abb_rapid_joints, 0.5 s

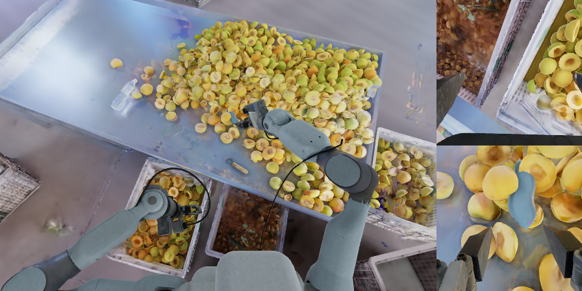R joints -129 -74 69 65 133 -25 -7, 736 -24 491, 49 41 -77, 55 -83 -10, 54. L joints 83 14 -49 -134 3 -33 58, 293 201 467, 9 -30 -95, -12 95 -30, 101. Camera 73 59 1528, 46 2 -89, 0 -100 -2
T_ROB_R: MoveAbsJ [-128.7,-74.0,69.5,65.3,133.3,-25.4,-7.3], vmax, fine, tool0;
T_ROB_R: g_MoveTo 54.1;
T_ROB_L: MoveAbsJ [82.9,13.8,-49.2,-133.9,3.5,-32.5,58.1], vmax, fine, tool0;
T_ROB_L: g_MoveTo 101.3;

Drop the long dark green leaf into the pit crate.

T_ROB_R: MoveAbsJ [-131.0,-75.4,69.5,60.8,132.6,-25.5,-9.3], vmax, fine, tool0;
T_ROB_R: g_MoveTo 55.2;
T_ROB_L: g_MoveTo 101.4;
